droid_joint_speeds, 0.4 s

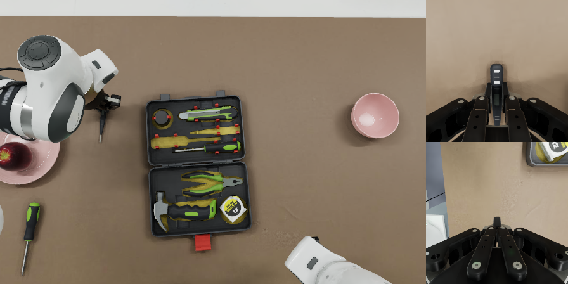R joints 5 -37 27 -154 18 119 -74, 292 -208 129, 0 0 -100, 100 7 0, 0. L joints -11 31 -5 -94 3 125 -9, 672 280 17, 0 0 -100, -8 -100 0, 16. Camera 439 7 869, 16 -2 -99, -1 -100 2

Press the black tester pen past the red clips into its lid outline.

[0.00, 0.00, 0.00, 0.00, 0.00, 0.00, 0.00, 1.00, -0.04, -0.14, -0.10, 0.12, 0.02, -0.25, 0.20, 1.00]
